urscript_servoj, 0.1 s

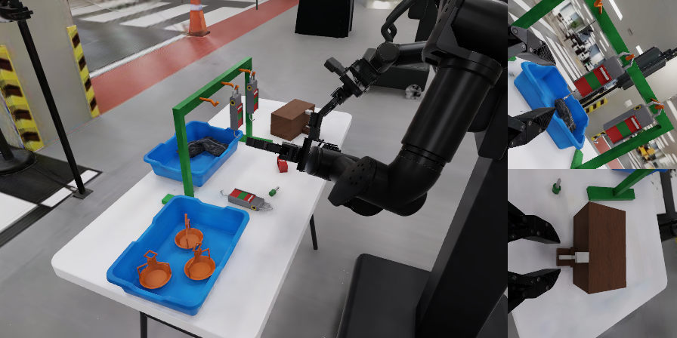R joints 24 -52 -1 -122 -83 36 -48, 373 -361 97, 56 -13 -82, -23 -97 0, 43. L joints -20 32 -69 -97 9 11 54, 494 50 164, 99 -15 -4, -15 -84 -53, 68. Camera 114 933 721, 32 -76 -57, -92 -39 0
servoj([0.4178, -0.9116, -0.0165, -2.1363, -1.4546, 0.6212, -0.8441]) # right
rq_move(150) # right
servoj([-0.3473, 0.5668, -1.2008, -1.6970, 0.1595, 0.1835, 0.9364]) # left
rq_move(88) # left

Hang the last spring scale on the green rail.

rq_move(153) # right
servoj([-0.3838, 0.6072, -1.2217, -1.8193, 0.1618, 0.4212, 0.8995]) # left
rq_move(87) # left
